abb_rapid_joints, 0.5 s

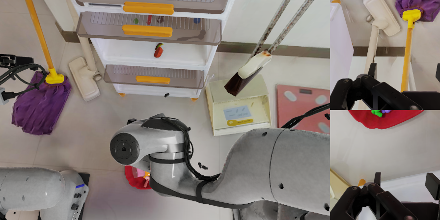R joints 81 -6 -11 -140 -35 133 110, 235 40 196, 40 -8 -91, 28 96 4, 71. L joints 3 -64 7 -160 4 126 5, 350 440 404, 50 1 -86, 0 100 1, 89. Camera 30 -22 969, 33 2 -94, 7 -100 0
T_ROB_R: MoveAbsJ [80.9,-6.0,-10.8,-140.2,-35.0,132.7,109.9], vmax, fine, tool0;
T_ROB_R: g_MoveTo 70.8;
T_ROB_L: MoveAbsJ [3.0,-63.6,7.4,-159.8,4.2,126.4,5.0], vmax, fine, tool0;
T_ROB_L: g_MoveTo 88.6;

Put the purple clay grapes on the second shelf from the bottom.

T_ROB_R: MoveAbsJ [80.9,-0.6,-12.9,-144.5,-18.5,143.6,99.6], vmax, fine, tool0;
T_ROB_R: g_MoveTo 70.6;
